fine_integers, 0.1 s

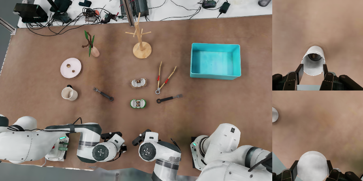R -25 -194 167, 0 0 -100, 65 -76 -1, 60. L -38 21 135, 0 0 -100, 17 -98 0, 44. Camera 31 -244 1247, 27 15 -95, 4 -99 -14
-2481,-19418,16715,-29429,-10872,57,6030,-3789,2140,13526,31281,2758,60,4363

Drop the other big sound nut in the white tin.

-2483,-19423,16718,-29434,-10870,39,2019,-188,1747,16447,31409,2759,141,4362
